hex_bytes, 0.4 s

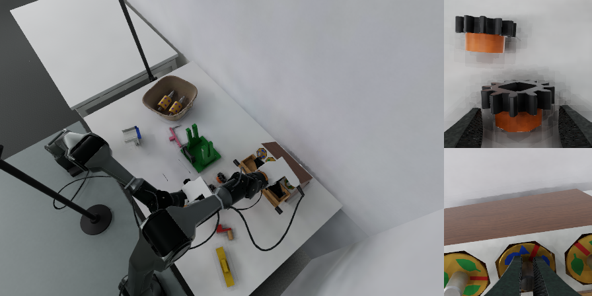R 187 780 353, 61 64 46, 51 13 -85, 12. L -57 888 321, 60 69 40, 55 0 -84, 56. Camera 902, -1 86 50, 100 1 0

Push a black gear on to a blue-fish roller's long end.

80880657C80B82A803FF7800800800800800800683
